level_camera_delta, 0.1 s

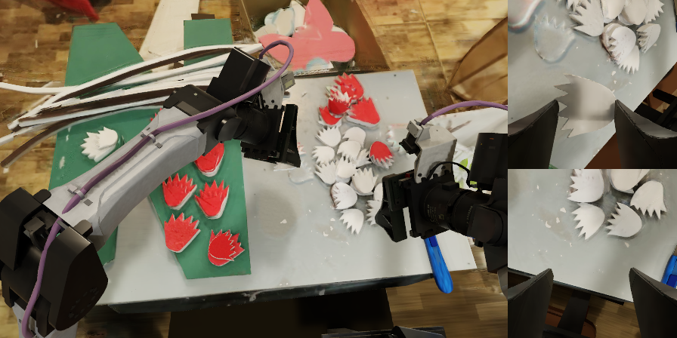R 240 562 144, -27 84 47, 94 12 33, 66. L 61 597 257, 67 73 13, 72 -59 -37, 47. Camera 700, 0 93 37, 100 0 0

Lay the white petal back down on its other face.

R523501499499502486500 L511519508522510517493
